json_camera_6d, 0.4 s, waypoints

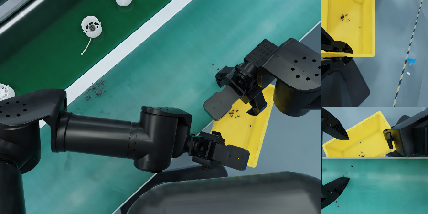R 210 -24 778, 9 27 96, -66 -70 26, 94. L 194 143 808, 60 28 75, -31 95 -10, 4. Camera 755, 0 -17 -99
{"right": {"position": [0.210, -0.024, 0.778], "rotation": [-0.742, 0.661, -0.112, -0.664, -0.702, 0.258], "gripper": 0.094}, "left": {"position": [0.194, 0.143, 0.808], "rotation": [0.736, 0.168, -0.655, -0.309, 0.945, -0.105], "gripper": 0.004}}

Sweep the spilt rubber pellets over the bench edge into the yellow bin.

{"right": {"position": [0.238, 0.009, 0.773], "rotation": [-0.743, 0.659, -0.115, -0.662, -0.701, 0.265], "gripper": 0.094}, "left": {"position": [0.193, 0.143, 0.808], "rotation": [0.739, 0.167, -0.653, -0.305, 0.947, -0.104], "gripper": 0.000}}
